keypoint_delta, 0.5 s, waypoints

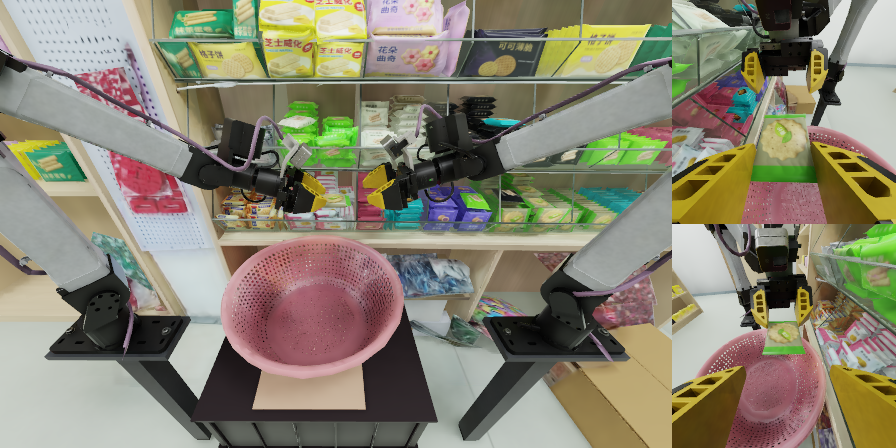R 75 222 469, -96 28 -2, -1 6 100, 82. L -34 232 462, 95 31 5, 7 -6 -100, 53. Camera 428, 0 55 83, 100 0 0

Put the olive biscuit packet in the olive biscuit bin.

R505497494502496491495489500 L505488502501493501506487493
